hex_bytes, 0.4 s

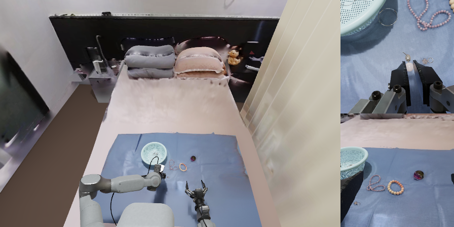R 161 1154 465, -10 24 97, 100 2 9, 100. L -63 1298 578, 13 86 50, 97 0 -24, 9. Camera 1395, 0 73 69, 100 0 0

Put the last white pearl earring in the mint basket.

800800800800800800000BF14E290E80C79A804F8A
